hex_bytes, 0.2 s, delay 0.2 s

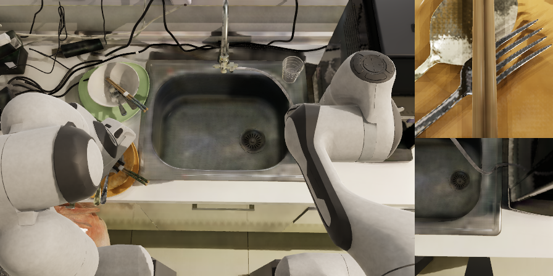R 262 791 349, 3 100 5, 100 -3 0, 78. L -282 1079 358, 25 95 -17, 55 0 83, 14. Camera 1343, -1 92 38, 100 1 0

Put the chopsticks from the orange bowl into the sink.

8008008008008008000007F28007D1800800800DC4
